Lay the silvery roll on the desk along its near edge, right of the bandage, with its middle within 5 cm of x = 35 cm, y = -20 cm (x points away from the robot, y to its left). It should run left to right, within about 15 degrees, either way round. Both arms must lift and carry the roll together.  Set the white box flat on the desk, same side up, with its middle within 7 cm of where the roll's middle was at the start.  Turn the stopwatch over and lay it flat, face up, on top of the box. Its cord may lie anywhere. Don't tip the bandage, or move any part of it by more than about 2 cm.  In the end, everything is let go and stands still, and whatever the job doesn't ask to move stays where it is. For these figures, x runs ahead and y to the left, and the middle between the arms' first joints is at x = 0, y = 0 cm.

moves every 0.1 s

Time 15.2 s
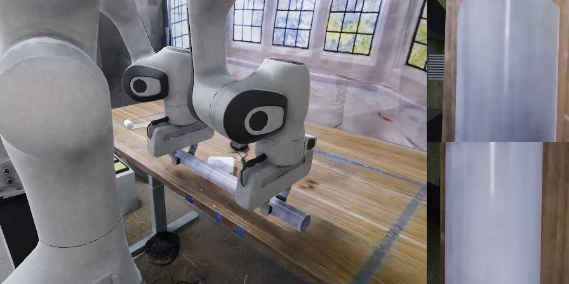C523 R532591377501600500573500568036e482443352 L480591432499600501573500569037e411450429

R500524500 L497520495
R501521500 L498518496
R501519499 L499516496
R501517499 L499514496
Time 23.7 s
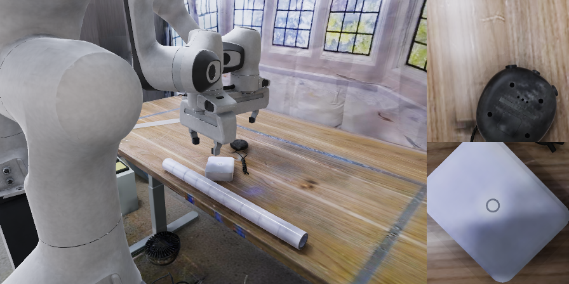C523 R495582431499600499562500421075e469443364 L524582478498600500578501562076e429469446

R503504503 L505504507
R502504502 L505504507
R501503501 L504504507
R501502501 L503504505
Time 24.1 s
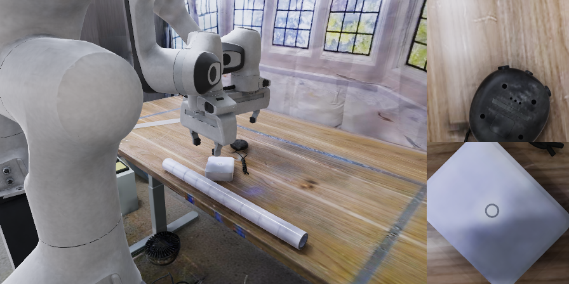C523 R496583431500600499561499421075e469443364 L525582479499600500579501561076e429469446

L502503503
L501501501
hold
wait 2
R501507500 L500509502
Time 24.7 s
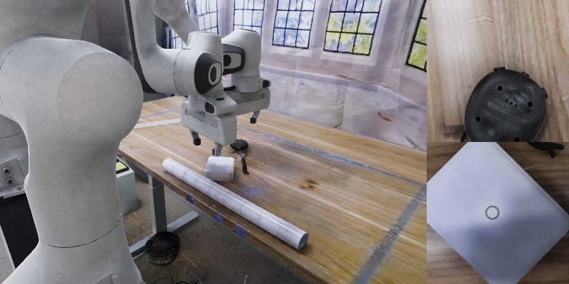C523 R496583431500600500561499421075e470443365 L525583480499600500580500561076e430470447

R503514501 L499519503
R504522501500501501500 L499530505
R504528501 L498537506
R503523502 L499529506
